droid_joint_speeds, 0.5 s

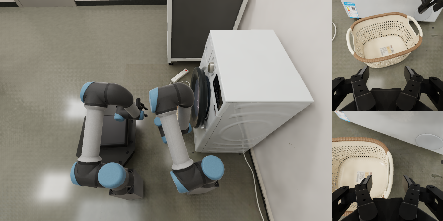R joints -165 -30 125 -195 -117 83, 447 -109 246, 27 -41 -87, -92 -37 -11, 55. L joints -190 -27 103 -175 -132 77, 588 119 270, 0 -68 -73, -100 0 0, 64. Camera -167 -11 1503, 52 -3 -85, -7 -100 -1

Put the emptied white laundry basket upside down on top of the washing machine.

[-0.08, 0.19, 0.00, -0.33, 0.07, 0.00, 0.35, 0.00, 0.00, 0.00, 0.00, 0.00, 0.00, 0.25]
